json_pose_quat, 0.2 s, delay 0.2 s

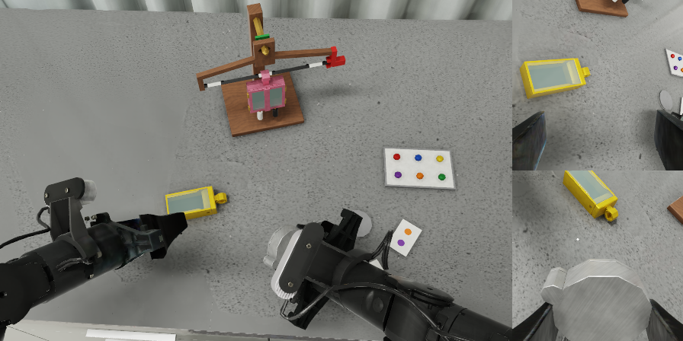R 205 -21 90, 51 54 -66, 85 -44 30, 58. L 219 169 129, 60 -51 -62, -11 -81 57, 75. Camera -1 -5 715, 46 7 -88, 6 -100 -4
{"right": {"position": [0.205, -0.021, 0.090], "rotation": [0.083, -0.748, -0.522, -0.401], "gripper": 0.058}, "left": {"position": [0.219, 0.169, 0.129], "rotation": [0.301, 0.898, 0.047, 0.316], "gripper": 0.075}}

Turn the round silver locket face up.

{"right": {"position": [0.218, -0.020, 0.148], "rotation": [0.312, -0.690, -0.380, -0.531], "gripper": 0.017}, "left": {"position": [0.242, 0.058, 0.172], "rotation": [0.522, 0.844, 0.069, 0.098], "gripper": 0.074}}
